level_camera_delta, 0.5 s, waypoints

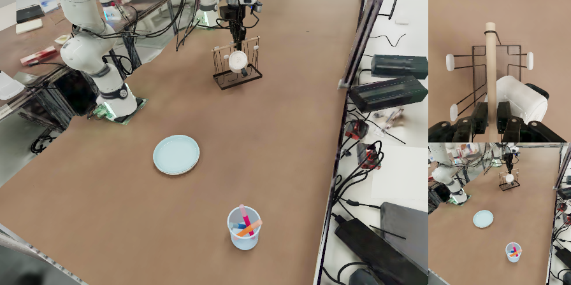R 52 532 1056, -1 100 -1, 36 0 -93, 11. Camera 738, -8 75 66, 99 11 0

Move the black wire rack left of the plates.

R463529514500502500489
